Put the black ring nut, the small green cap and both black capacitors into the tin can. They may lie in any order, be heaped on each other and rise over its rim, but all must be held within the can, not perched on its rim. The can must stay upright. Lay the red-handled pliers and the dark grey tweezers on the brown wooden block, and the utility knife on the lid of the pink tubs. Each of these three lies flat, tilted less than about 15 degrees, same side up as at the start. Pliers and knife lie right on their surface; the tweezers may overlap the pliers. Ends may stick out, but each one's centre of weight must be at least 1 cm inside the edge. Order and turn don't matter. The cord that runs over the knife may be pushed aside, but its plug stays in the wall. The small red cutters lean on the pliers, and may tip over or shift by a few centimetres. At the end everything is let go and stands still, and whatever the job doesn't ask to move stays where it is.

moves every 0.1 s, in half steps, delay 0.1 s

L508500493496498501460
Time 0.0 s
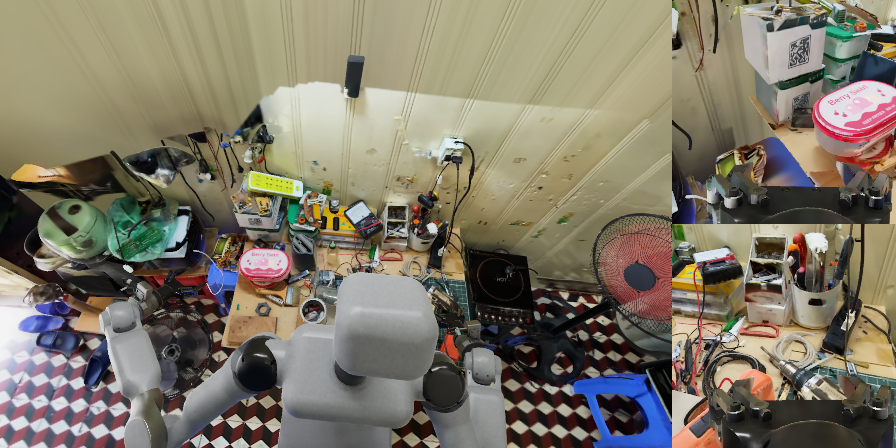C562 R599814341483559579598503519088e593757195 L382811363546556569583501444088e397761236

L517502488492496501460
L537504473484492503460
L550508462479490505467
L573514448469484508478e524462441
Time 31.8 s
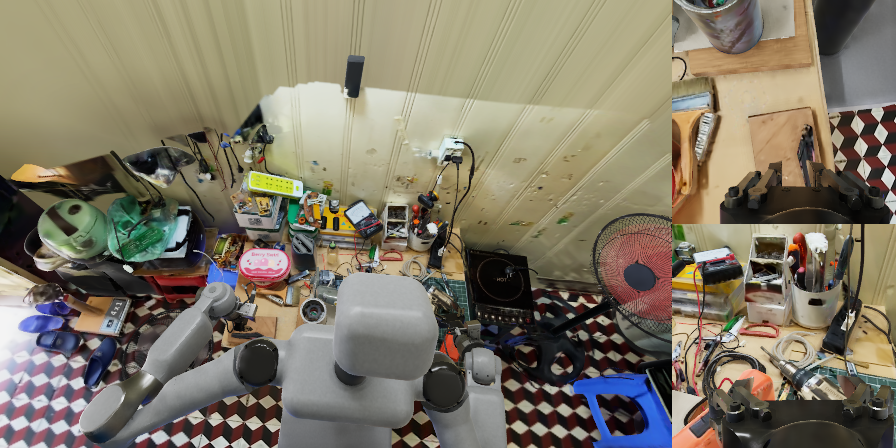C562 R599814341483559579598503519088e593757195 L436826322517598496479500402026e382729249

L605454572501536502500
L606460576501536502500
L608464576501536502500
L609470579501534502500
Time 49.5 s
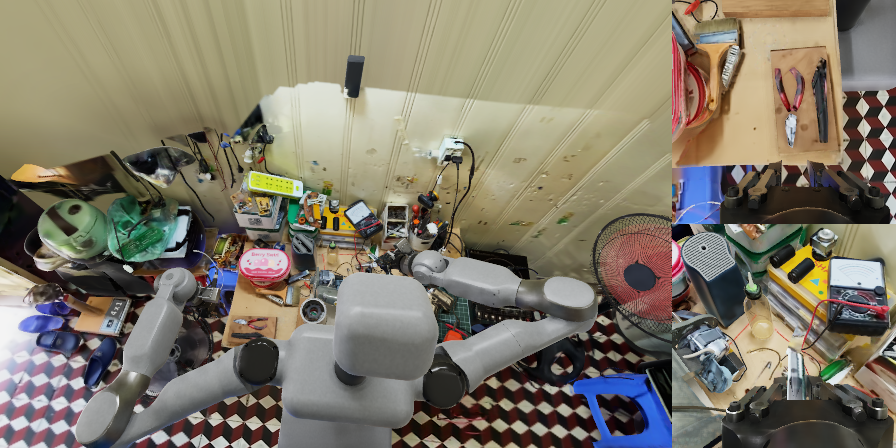C562 R541805377460582541571500570019e639699309 L406820329518598499490501400026e383728242

R359496507503482501490
R359496507503480501490
R360496509503480503490
R360496511501482504490
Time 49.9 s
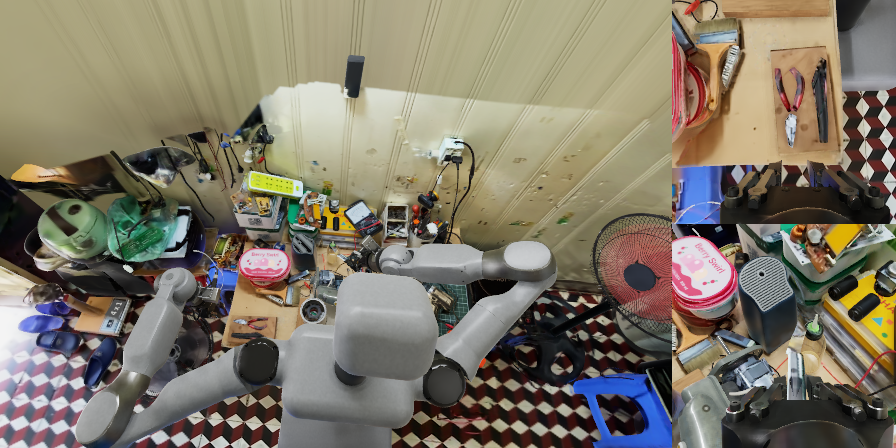C562 R513806377454582535561501580019e621697331 L406820329518598499490501400026e383728242

R360496511501484504490
R360494511503484503490
R362498511503484503490
R364498510504482505490
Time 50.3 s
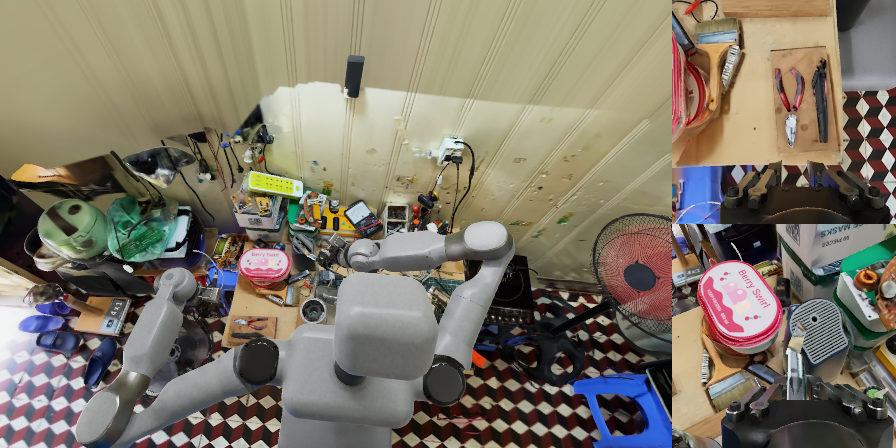C562 R485806378448581529550501586019e601699346 L406820329518598499490501400026e383728242

R365500512504482505490
R365502514504484505490
R365508512504484505490
R369514512506484504490e408560522
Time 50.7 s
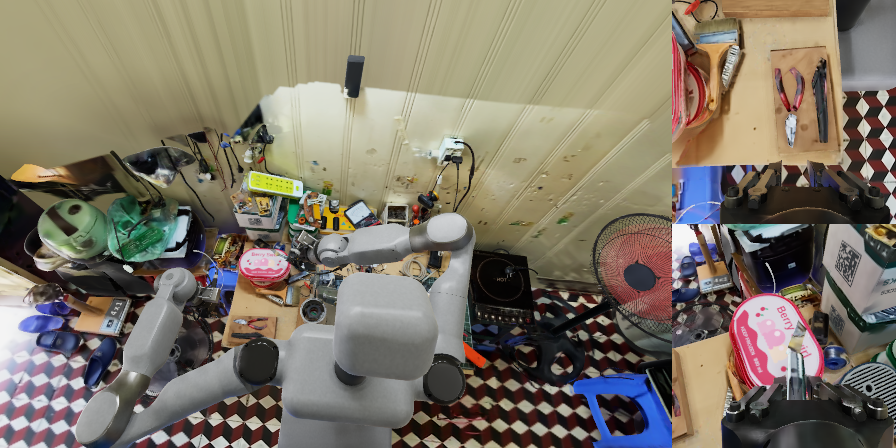C562 R458807378443579522538502592019e580705354 L406820329518598499490501400026e383728242

R403536512506486506490e438578517
R434556510503488508490
R472562510501494502490
R487552504
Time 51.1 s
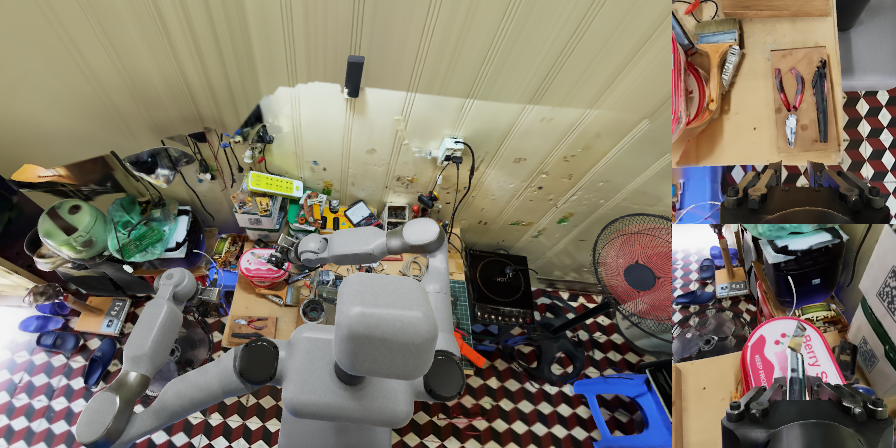C562 R441816379438577519529500596019e569720357 L406820329518598499490501400026e383728242

R493530504
R494516502
R493502504
R494496502
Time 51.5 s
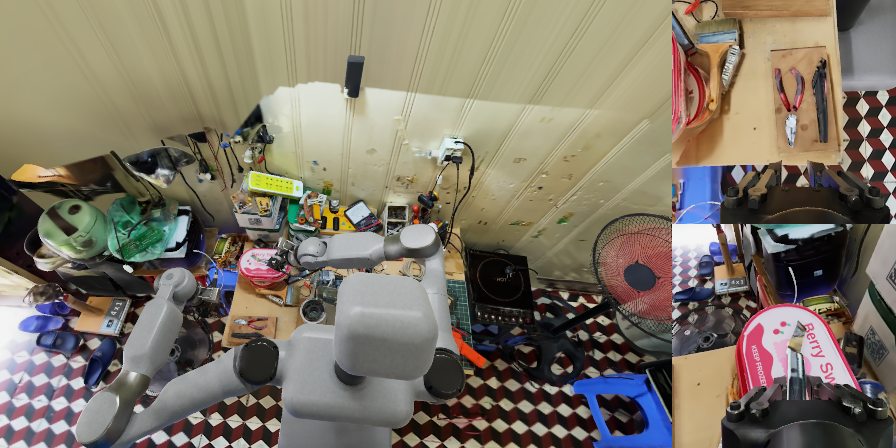C562 R441823379438577518529500596019e569729357 L406820329518598499490501400026e383728242

R495494504
R495494504
R494494502
R497494503
R497496503
hold
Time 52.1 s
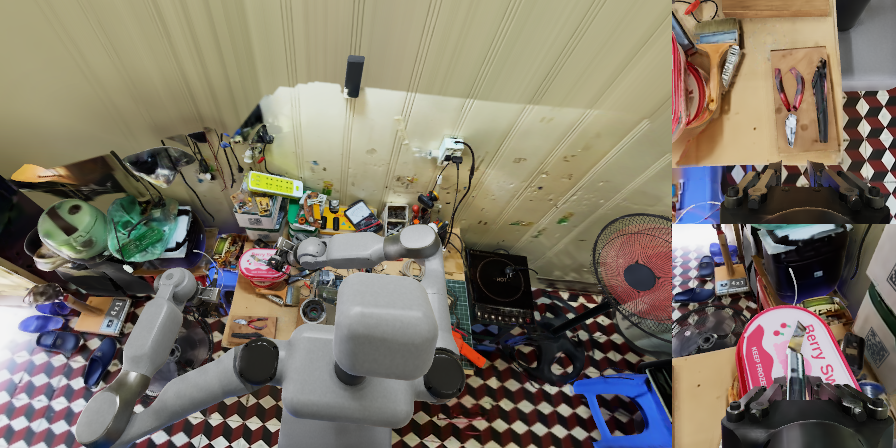C562 R440823380438576518529500596019e569729357 L406820329518598499490501400026e383728242

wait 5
R500500500501500502518
R500500500501500502518
R503502497500500500516
R503502497499500498505e498492501
R505496496
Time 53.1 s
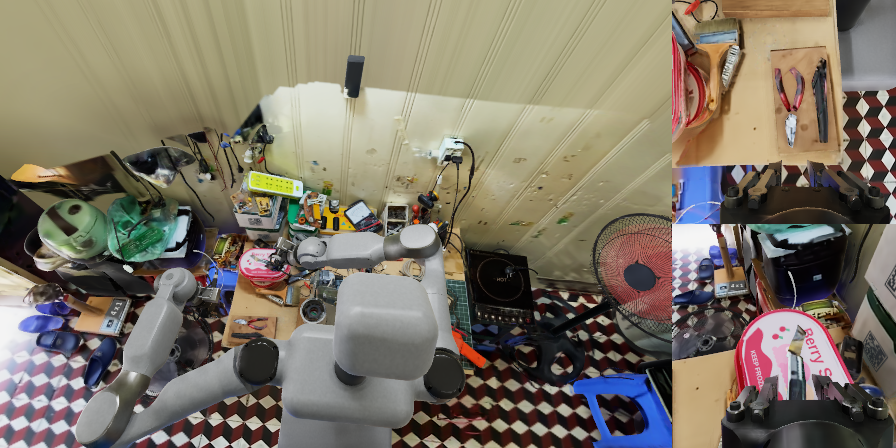C562 R440822380438576519529500596035e569729357 L406820329518598499490501400026e383728242

R508490497
R517474494
R525460494e525456500
R525436494496506499500e527442499
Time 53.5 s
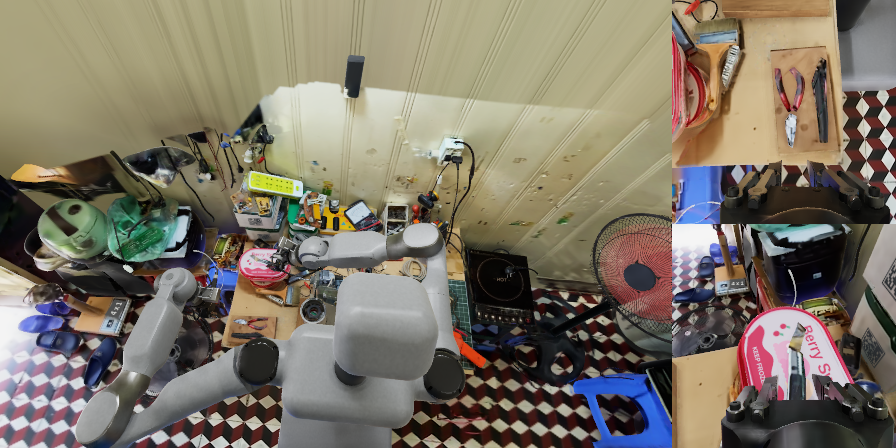C562 R443819379438576519529500596036e571726357 L406820329518598499490501400026e383728242

R527422493493512498500
R551432502490522495500
R574450507485530492500
R596472510485532492500e558446485
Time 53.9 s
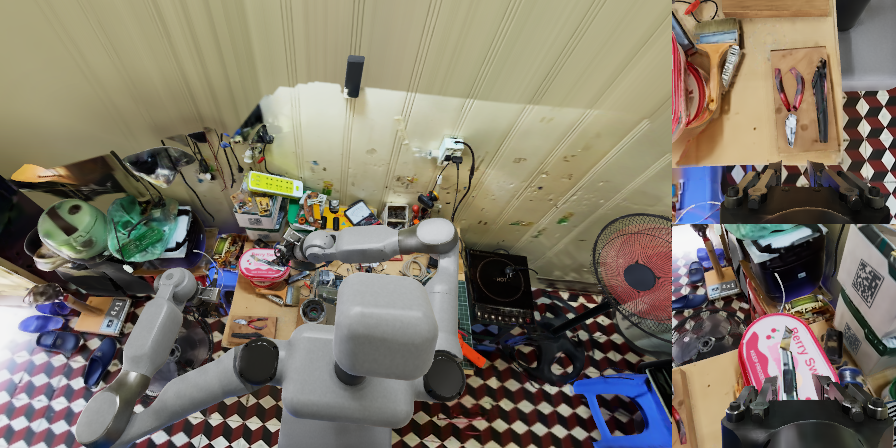C562 R452806379443580521541505591036e579716356 L406820329518598499490501400026e383728242

R606482513487532494500e561438480
R621494516489534491500
R624498517487536492500
R625500526487538492500
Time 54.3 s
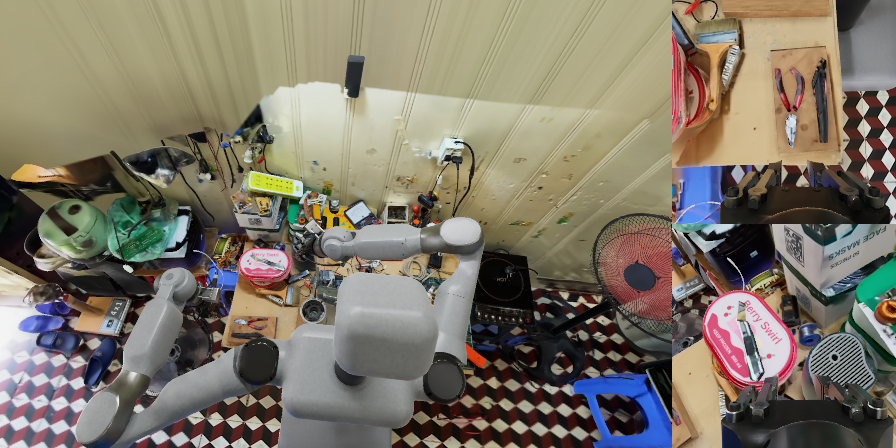C562 R474803382453585526563511577036e592707351 L406820329518598499490501400026e383728242

R624500536489542491500e556454466
R617498558489546493500e537452473
R610496577491550492500
R581498603494550494500
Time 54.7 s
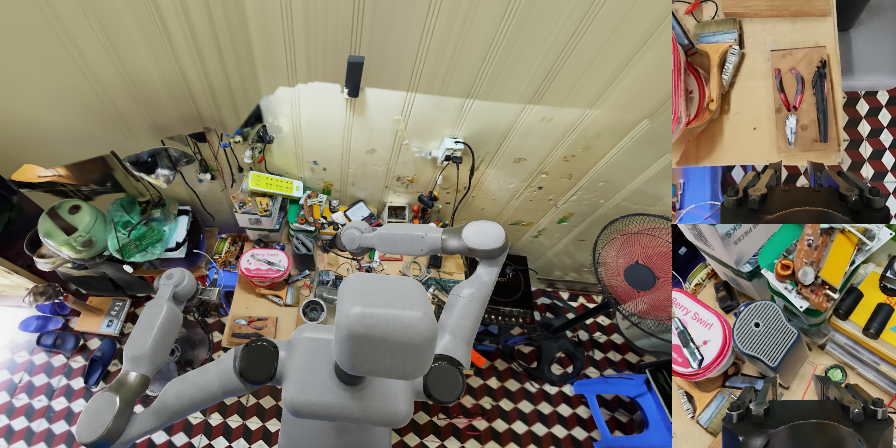C562 R498804391467590530584514553036e601701346 L406820329518598499490501400026e383728242

R550498618496546495500
R523510619499542496500
R512524610499542496500
R506542574499536498500e461568528
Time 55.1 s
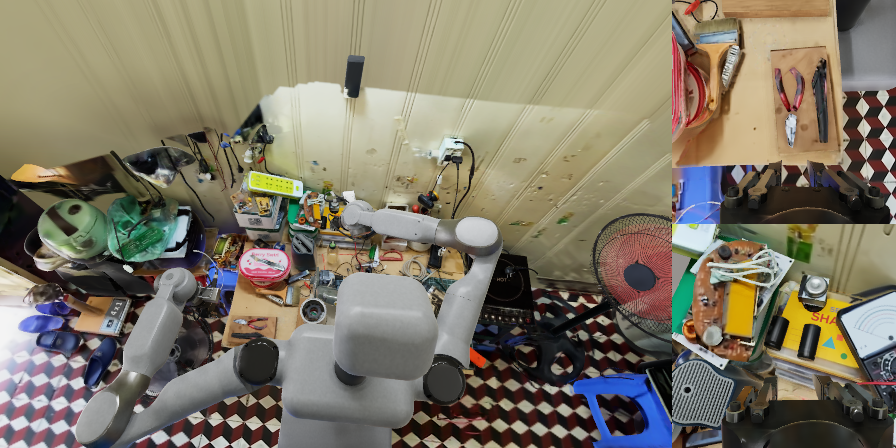C562 R507805412481591535597511523036e597703348 L406820329518598499490501400026e383728242

R504548549499528498500e478582522
R501548516498518501500
R496530508500512500500
R501514502e501532502
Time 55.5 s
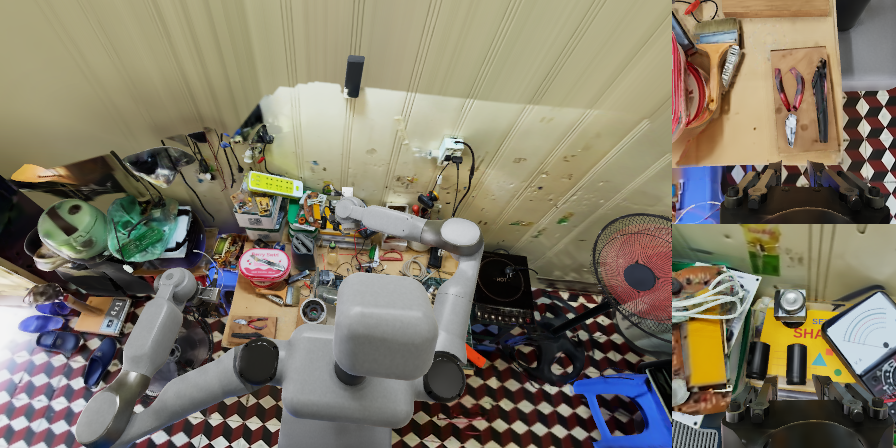C562 R508813421488592538599510506036e592714352 L406820329518598499490501400026e383728242

R499506498e504526501
hold
hold
hold
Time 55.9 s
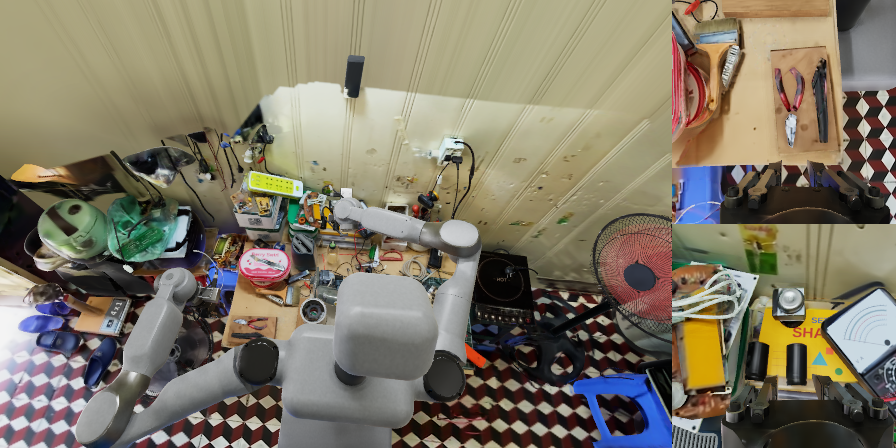C562 R508814420489592538599510504036e592717353 L406820329518598499490501400026e383728242

hold
R501508504
R502516506
R501528508500502500500e500542500
R497536509e496552501
R495546510
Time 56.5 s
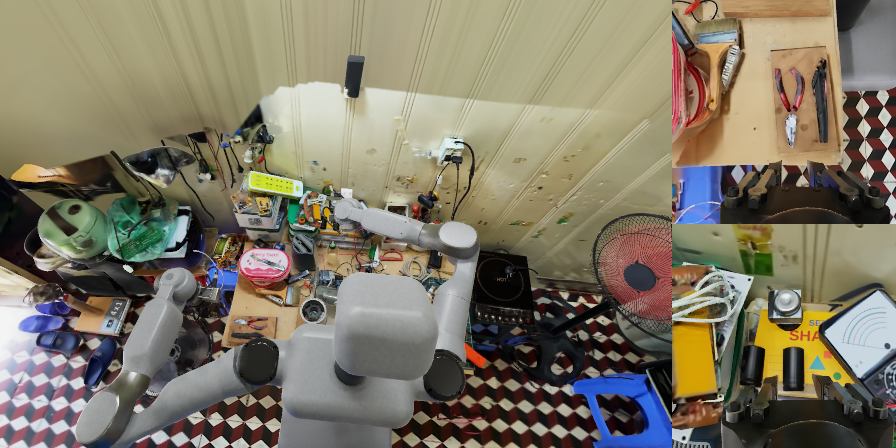C562 R508817422490592539599510504036e591721353 L406820329518598499490501400026e383728242

R493546517
R494540515
R498534511
R497522509
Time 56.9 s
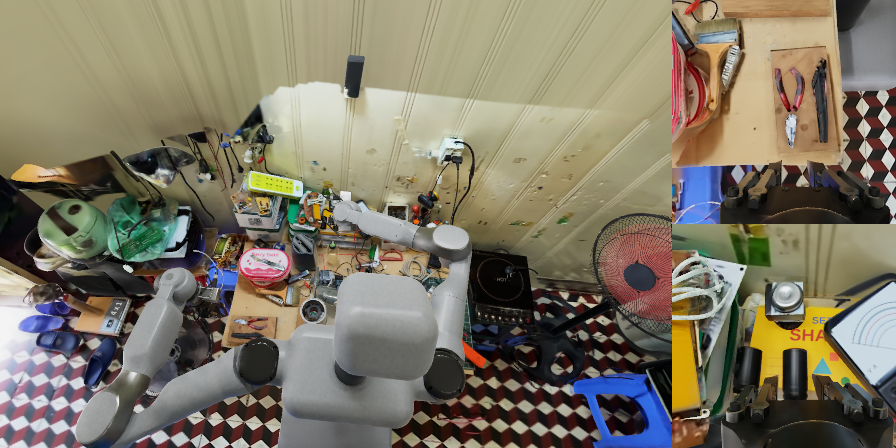C562 R507825425489592538599510503036e589728353 L406820329518598499490501400026e383728242

R497514503
R496506501
R498504501
hold
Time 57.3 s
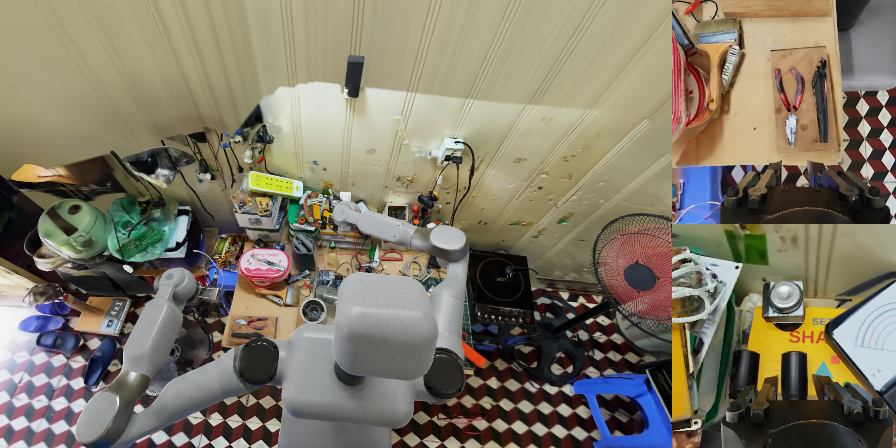C562 R507828426489592538599510503036e588729354 L406820329518598499490501400026e383728242

hold
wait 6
R499500498500502500464
R499500498500502500464
R497500499498500501473
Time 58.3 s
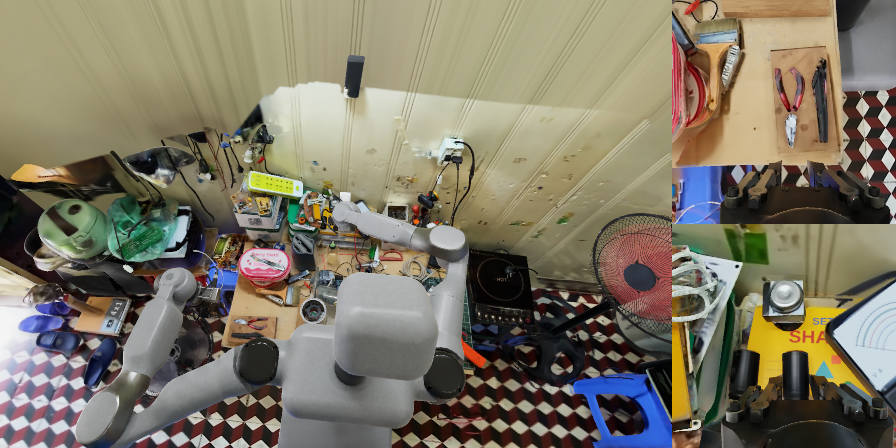C562 R507828426490592539599510503028e587729354 L406820329518598499490501400026e383728242

R497498499498500501473
R497498499500500500472
hold
hold
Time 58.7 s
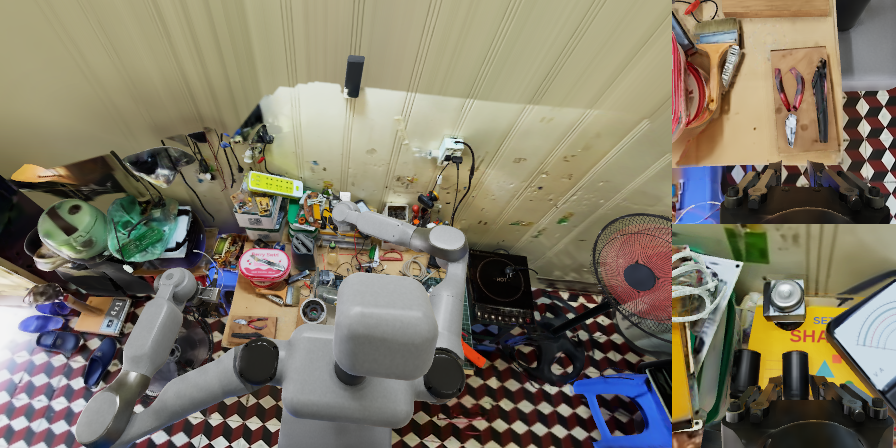C562 R507828426490592538599510503028e587729354 L406820329518598499490501400026e383728242

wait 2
R502492499
R503486497
R503466491
R506450487
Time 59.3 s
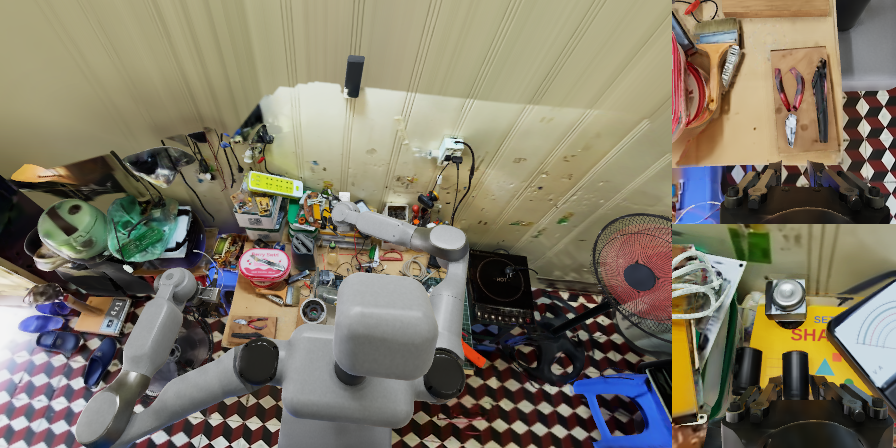C562 R507826425490592538599509503028e588728354 L406820329518598499490501400026e383728242

R502422487501496502490
R502406487500490500490
R493406460499480498490
R486418433499474498490e537470485
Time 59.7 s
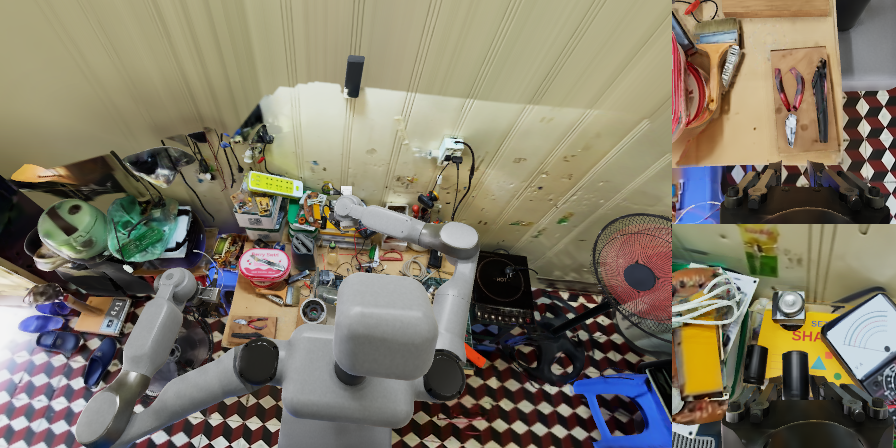C562 R508811421489592537599509508028e593721352 L406820329518598499490501400026e383728242

R476450398497472497490e537486485
R471472383497472499490
R468488367497472499490
R472494368499474498490
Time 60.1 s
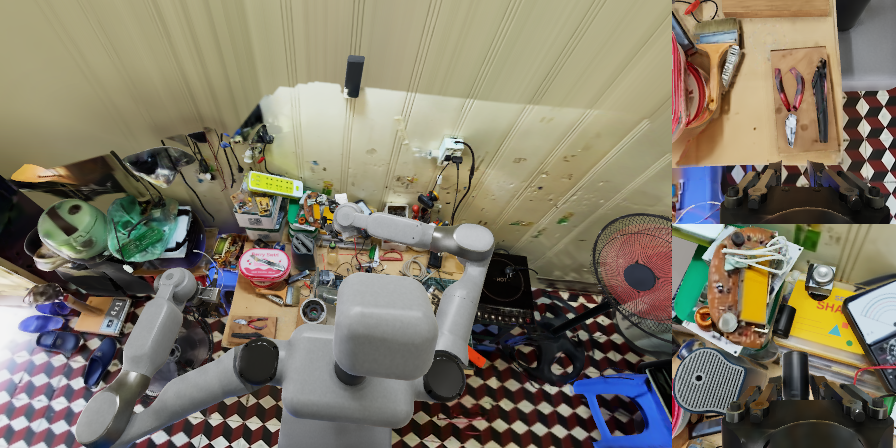C562 R503802401484593533596507526028e599716350 L406820329518598499490501400026e383728242

R470498362499474498490
R473498363499474498490
R473498363499474498490
R473500363499474498490
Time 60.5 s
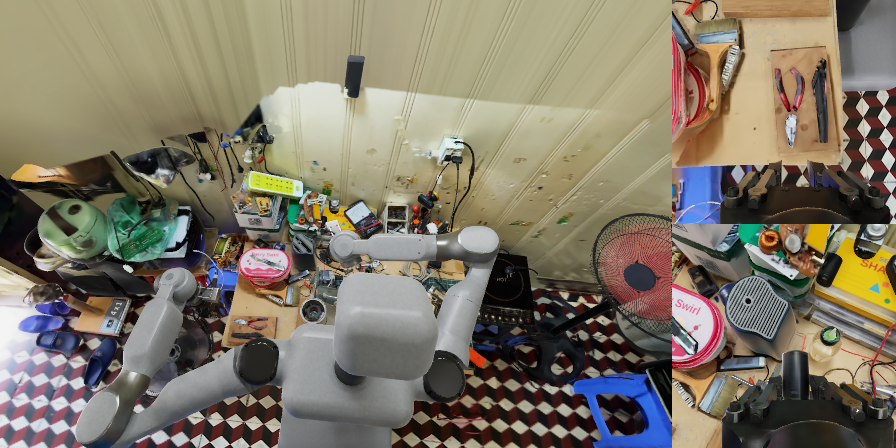C562 R498802375480593529590506543028e600715349 L406820329518598499490501400026e383728242

R471502364499472498490
R472502368500474500490
R474512380500474500490
R477526387500472500490
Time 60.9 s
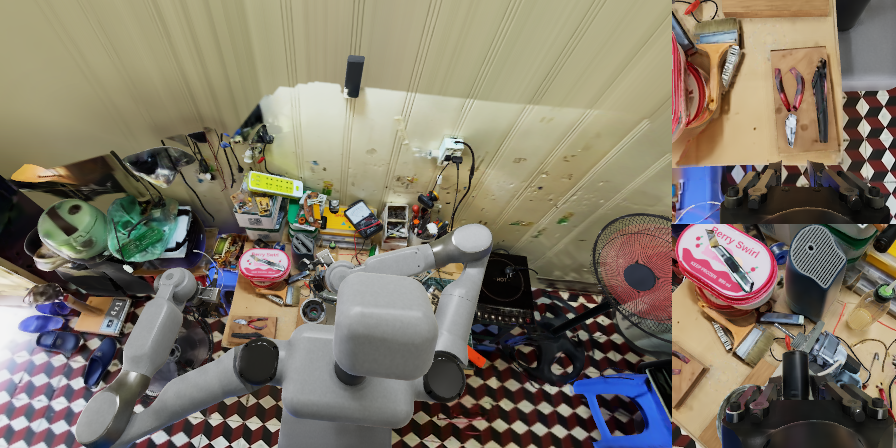C562 R492802349476594526581505558028e596715351 L406820329518598499490501400026e383728242

R485542417500476500490
R490550440498480501490e475522508
R496542470497488499490e487518504
R500532487499494498490
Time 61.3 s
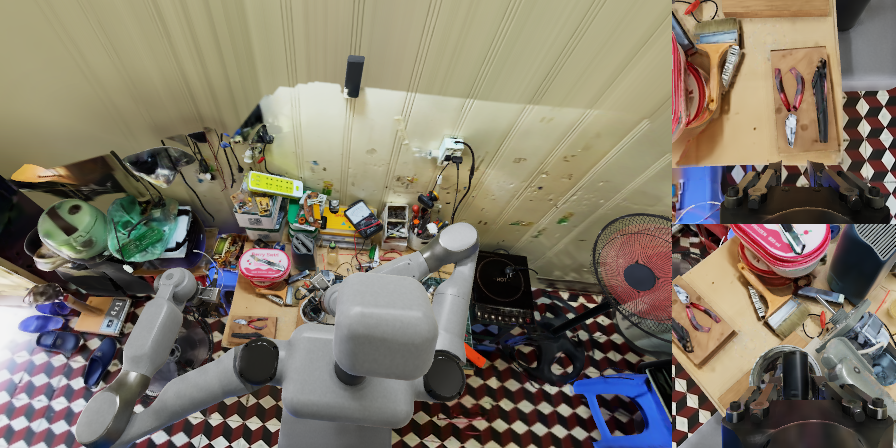C562 R489810335472593522571505570028e590718353 L406820329518598499490501400026e383728242

R499516498
R499508498
hold
hold
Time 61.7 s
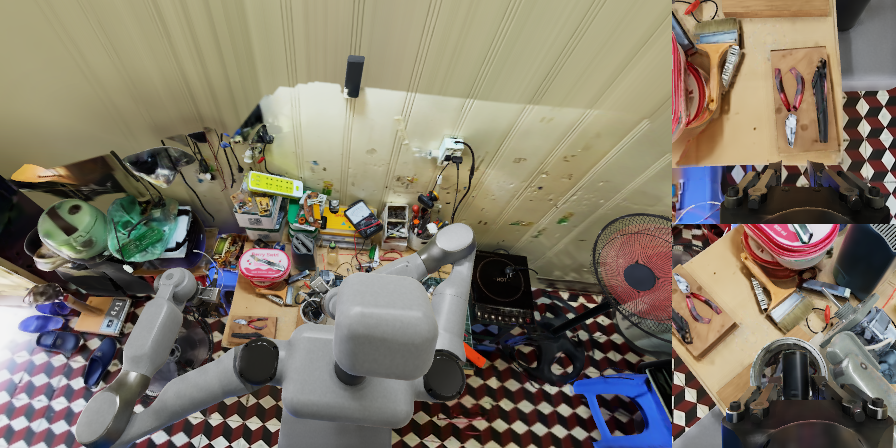C562 R489813333472594521569504572028e589720353 L406820329518598499490501400026e383728242

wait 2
R499506503
R501512502
R500526500
R498538501
R500544500
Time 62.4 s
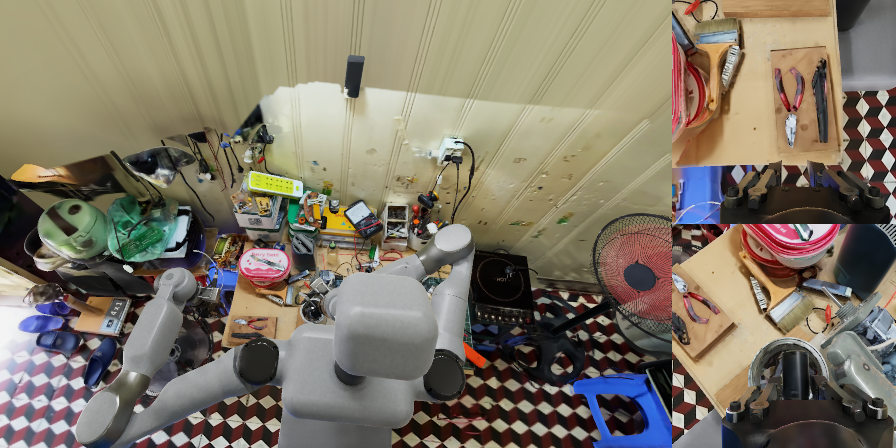C562 R489816334472594521569505572028e589723354 L406820329518598499490501400026e383728242

R501544502
R500532500
R500522500
R500510500
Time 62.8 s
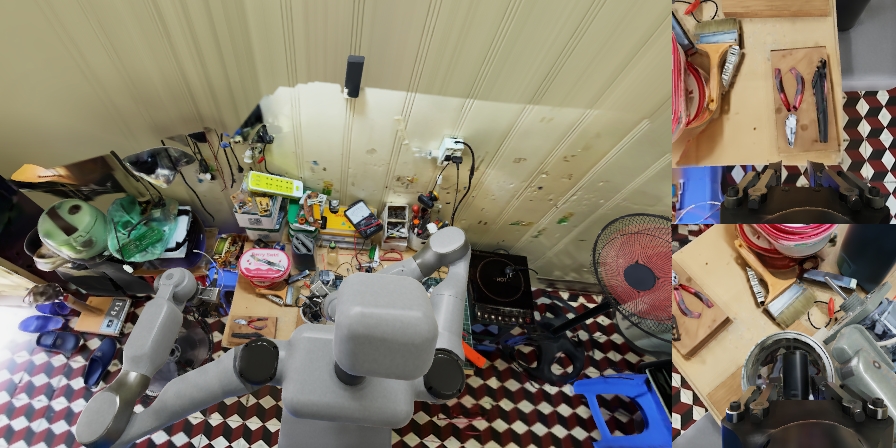C562 R489824334472594521570505572028e588727354 L406820329518598499490501400026e383728242

R500504500
hold
hold
R500500500501500502514
R500500500501500502507
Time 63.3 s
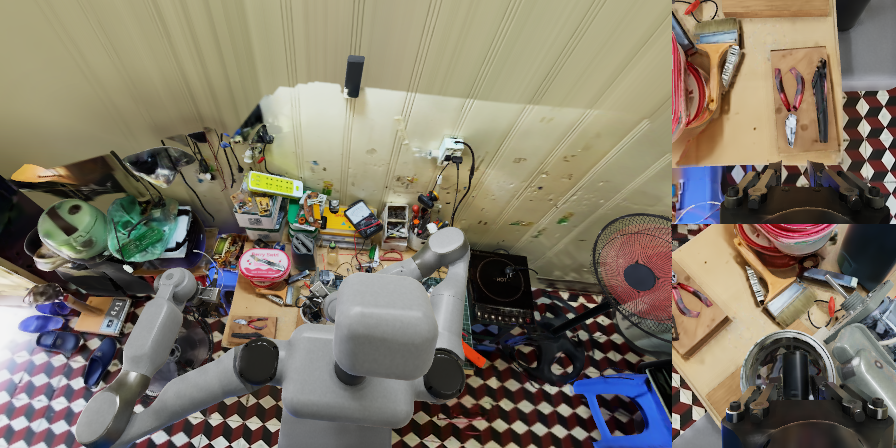C562 R489825334472594521570505572028e588728354 L406820329518598499490501400026e383728242

R502500499498500501505
hold
R503492501e498484501
R503486501e499480503
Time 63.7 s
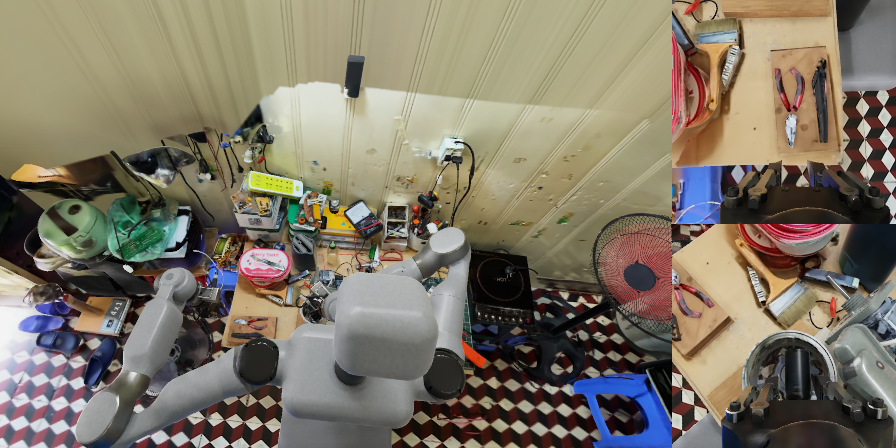C562 R489824334471594521570506572034e588727354 L406820329518598499490501400026e383728242

R504464499
R504446494
R505424509503492501500
R504412520503484503500
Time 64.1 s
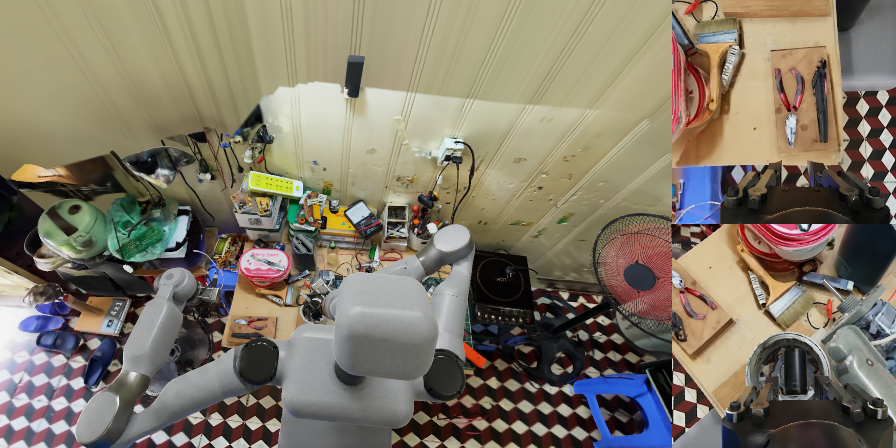C562 R490817333472594520569505572034e591721353 L406820329518598499490501400026e383728242

R511428558504480505500
R519454588502476506500
R528476619504480505500
R528486628504482507500e553446463
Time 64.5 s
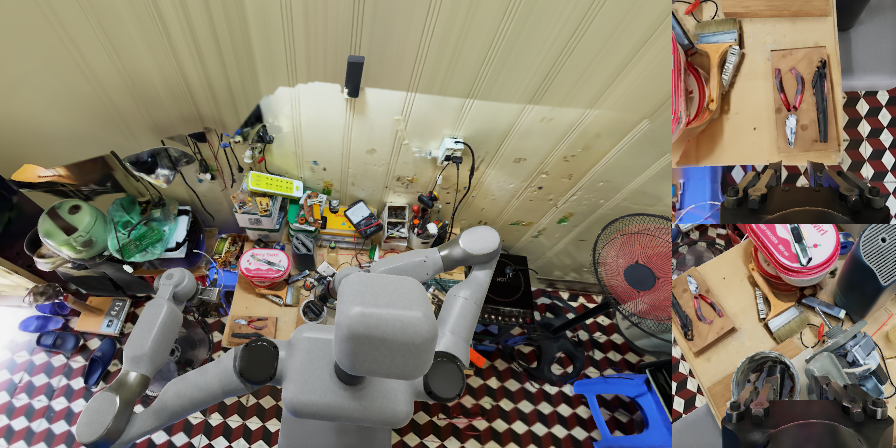C562 R493805345466593516556507583034e602711348 L406820329518598499490501400026e383728242

R531496631504482505500e518402471
R540496643507480502500
R540498649506480504500
R538500650506480504500e487472498
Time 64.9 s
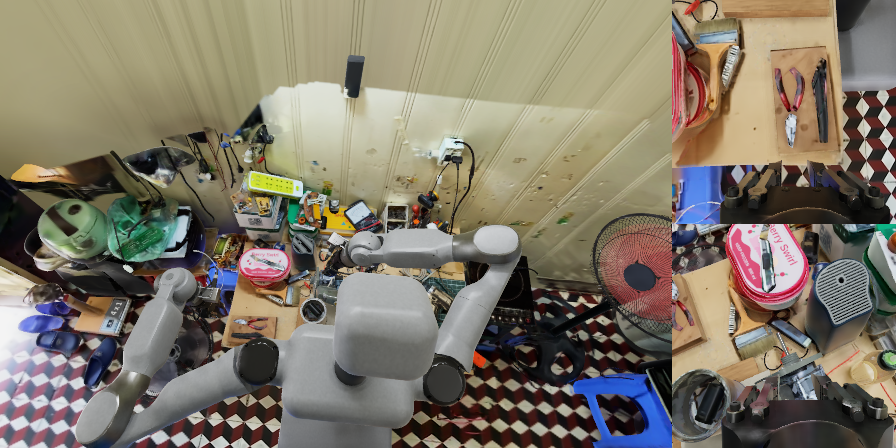C562 R497804370459590511540507591034e607700343 L406820329518598499490501400026e383728242

R535500653506480504500e467470509
R528496653508480506500
R525496650508482506500
R519500639506482506500e441510531
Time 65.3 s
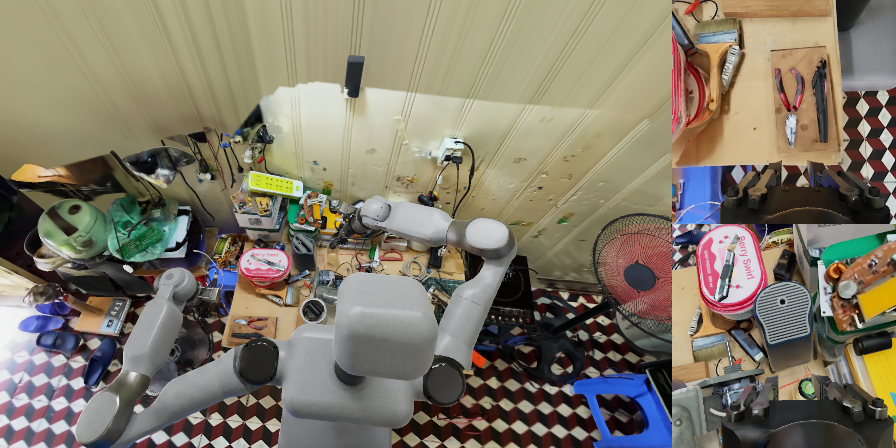C562 R502804397453588506524506597034e602697345 L406820329518598499490501400026e383728242

R513502626506484506500e437522532
R514504622508486504500
R507518597506486504500
R505530578506488504500
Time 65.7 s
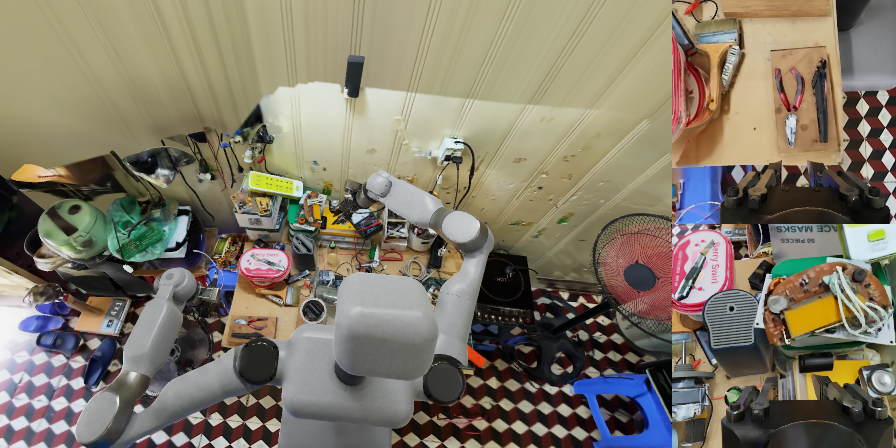C562 R503805420448585503510503599034e590702351 L406820329518598499490501400026e383728242

R502542544505492503500e478560516
R494544519e491552510
R485530501
R490518501
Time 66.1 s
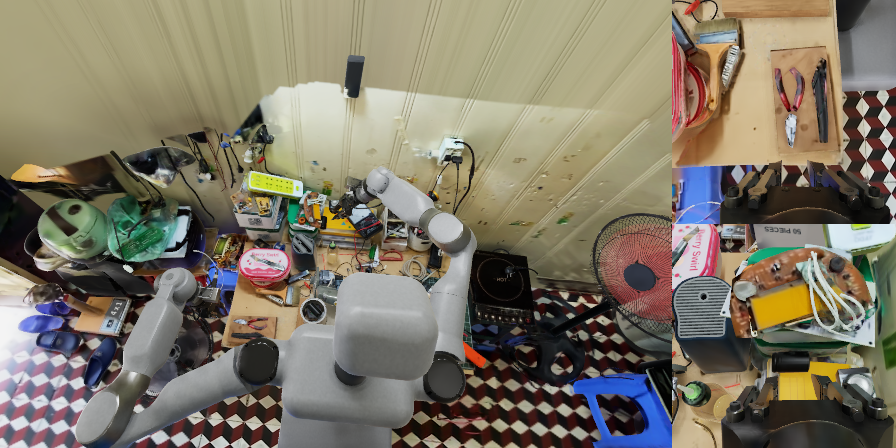C562 R503813427446584502505500600034e585712354 L406820329518598499490501400026e383728242

R494506502
hold
hold
hold
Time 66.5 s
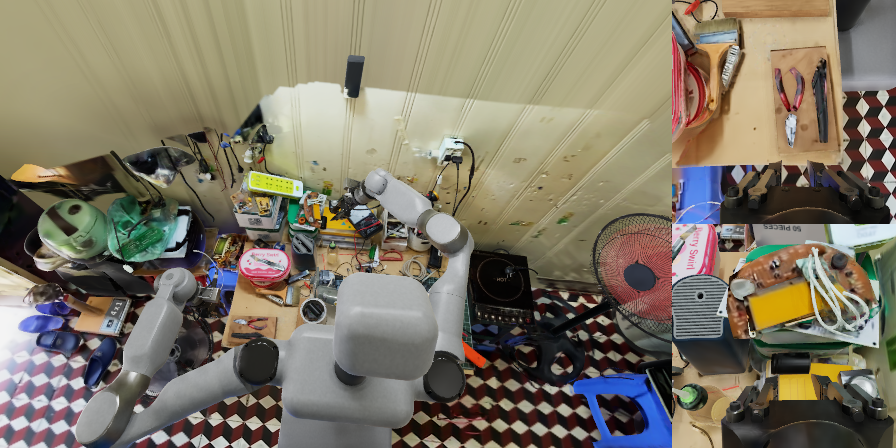C562 R502814428446584502505500600034e584714355 L406820329518598499490501400026e383728242

R496506499500500500527
R491512499500500500527
R484524497500500500519
R478532497500500500505
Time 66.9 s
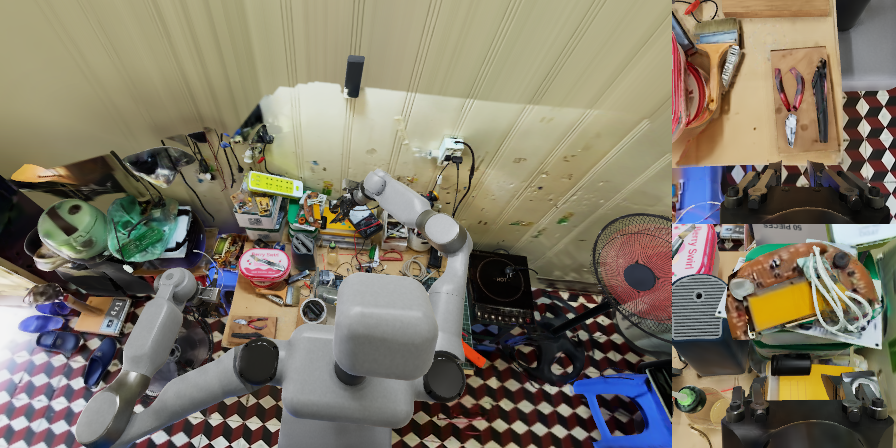C562 R500816428446584503505500600058e583716355 L406820329518598499490501400026e383728242

R473542496e485542505
R470546498e482548504
R475538500
R479530501
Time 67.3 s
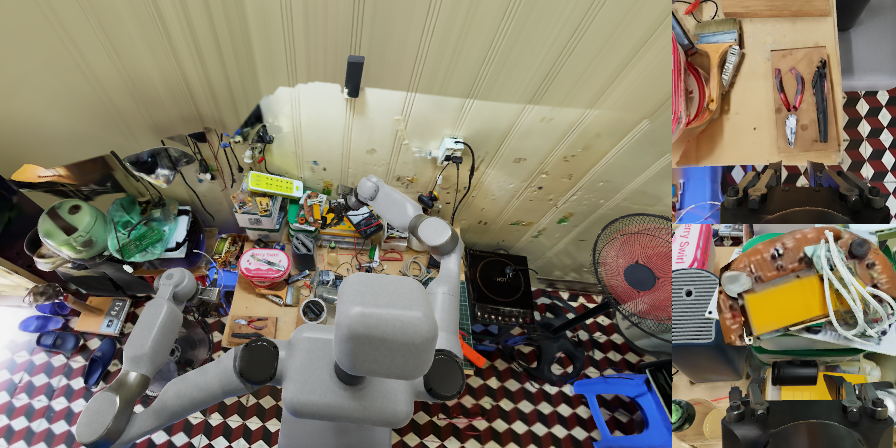C562 R495824427446584502505500600060e580722356 L406820329518598499490501400026e383728242

R491518505
R494514502
R499506503
hold
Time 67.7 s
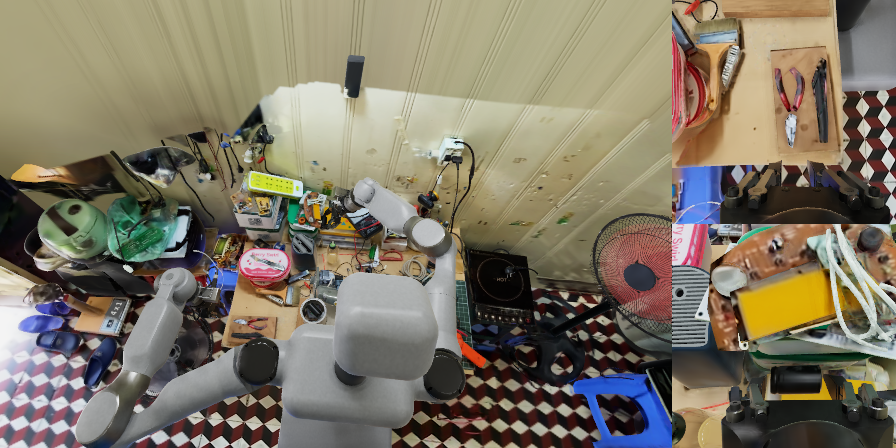C562 R493827427446584503505500600060e577725356 L406820329518598499490501400026e383728242

hold
hold
R500500500500502500460
R500500500500502500460
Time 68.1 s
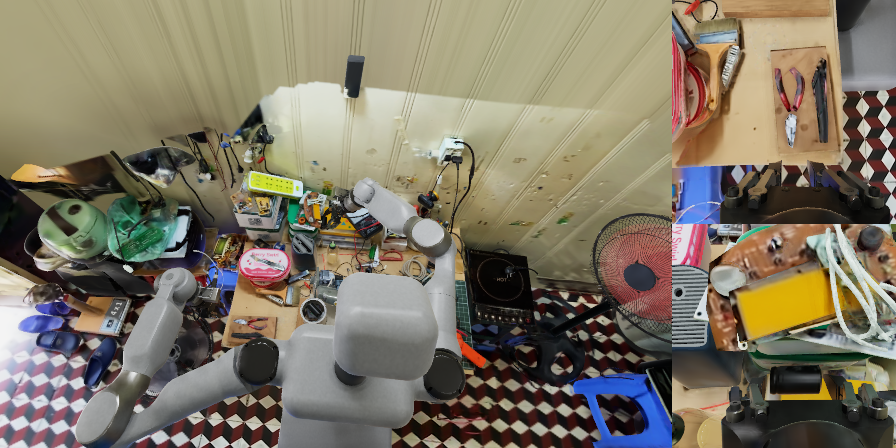C562 R493828428446584503505500600056e577726356 L406820329518598499490501400026e383728242

R501500496498500501460
R501500497498500501460
R500500500500500500460
hold
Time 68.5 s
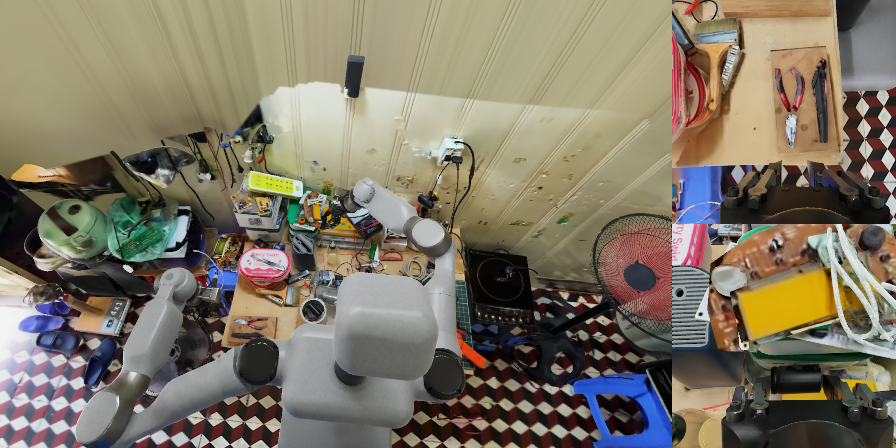C562 R493828427446584502505500600052e577726356 L406820329518598499490501400026e383728242

hold
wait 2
R504494499
R508486499
R520470502
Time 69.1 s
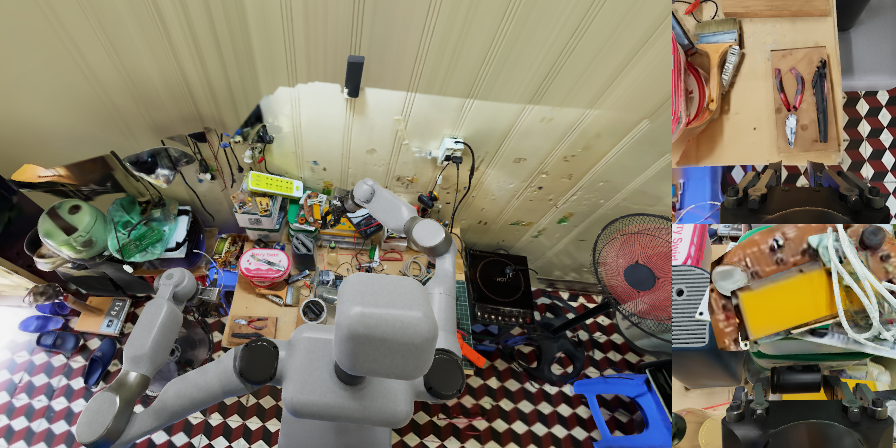C562 R493827427446584502505500600052e578725356 L406820329518598499490501400026e383728242

R526456502
R532438502
R534424499500498500490
R523410492503490497490e537454490
